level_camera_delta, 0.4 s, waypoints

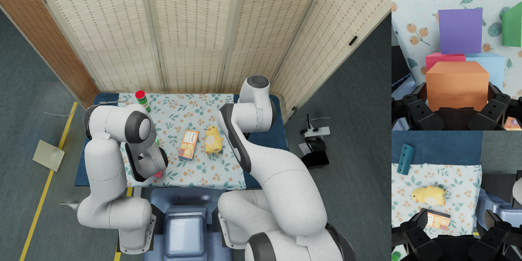R 211 835 431, 3 100 -1, 5 -1 -100, 85. L -225 1230 398, -1 100 -1, 27 1 96, 85. Camera 1340, 1 89 45, 100 -1 0

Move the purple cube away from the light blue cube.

L483435500498498500499
